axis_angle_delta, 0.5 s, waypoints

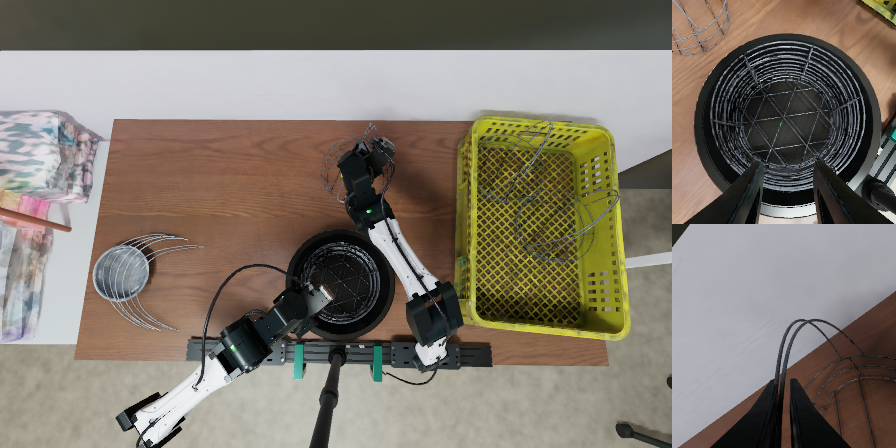R 552 -53 260, 93 -4 -36, -26 -76 -59, 8. L 156 56 249, 38 -49 -78, -79 -62 0, 32. Camera 149 -1 1102, 22 1 -98, 2 -100 -1

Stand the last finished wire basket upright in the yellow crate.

right position: -2.2 -1.0 11.0; rotation: -0.71 -0.56 -0.42 0.3; gripper: 0.0
left position: 0.0 0.0 0.0; rotation: -0.29 0.55 0.78 0.1; gripper: 3.2
